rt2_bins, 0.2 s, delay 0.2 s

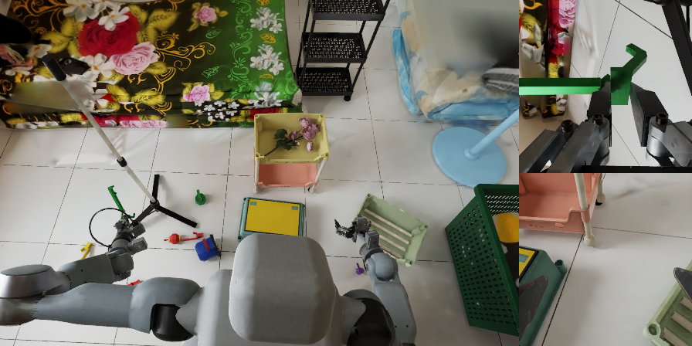R 429 -329 241, 79 21 -57, 26 -97 0, 101. L 361 582 262, 75 31 -58, -51 -28 -81, 16. Camera -48 40 1535, 45 1 -89, 6 -100 2

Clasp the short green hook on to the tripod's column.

0 128 128 128 128 128 128 0 134 121 133 116 113 147 255
